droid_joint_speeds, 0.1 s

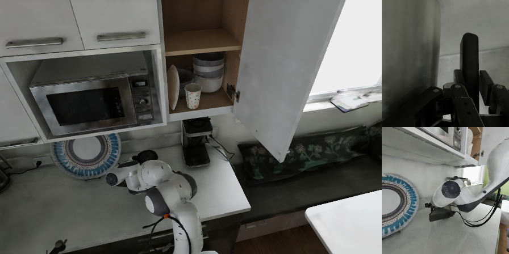R joints 3 25 26 -106 -92 141 113, 716 257 106, 78 -22 -58, 30 95 4, 19. Camera -340 73 1254, 75 -14 -64, -19 -98 0

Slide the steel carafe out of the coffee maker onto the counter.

[-0.01, 0.05, 0.01, 0.00, -0.06, 0.02, 0.04, 0.96]
